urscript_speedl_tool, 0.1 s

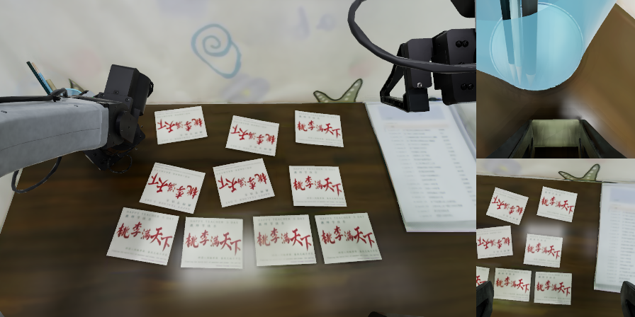R 238 252 245, -7 89 45, 99 1 13, 98. L -240 537 332, -44 82 38, 64 -1 77, 35. Camera 554, 5 87 50, 100 -5 0

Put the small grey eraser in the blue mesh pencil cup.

speedl(in_tool([0.000, 0.000, 0.000, 0.00, 0.00, 0.00]), a=5) # right
rq_move(0) # right
speedl(in_tool([0.015, 0.016, -0.007, -0.05, 0.02, -0.02]), a=5) # left
rq_move(177) # left
